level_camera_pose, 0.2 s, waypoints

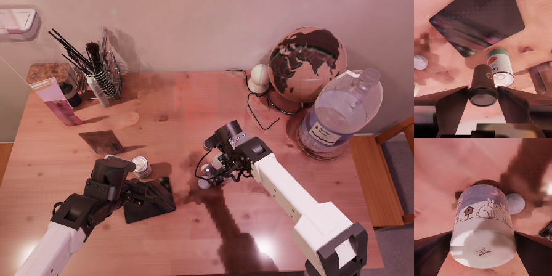R 57 759 275, -20 95 23, -76 0 -65, 74. L -191 704 197, 12 88 47, -96 -1 27, 35. Camera 865, 1 90 43, 100 -1 0
R514690319480595523424500435074 L452676299512588547404499527035

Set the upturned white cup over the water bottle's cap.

R506689316478595523426499433033 L452676299512588547404499527000
